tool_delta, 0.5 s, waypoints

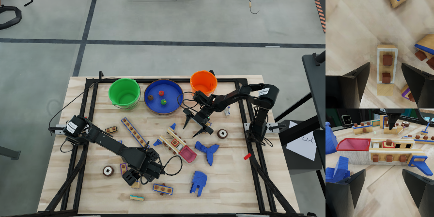R 126 975 326, -63 42 -65, -72 -3 69, 62. L -114 984 142, 0 100 0, -70 0 -71, 52. Camera 1021, -1 90 43, 100 2 0

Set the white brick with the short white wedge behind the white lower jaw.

R500500500500500500501 L499501506500500500463
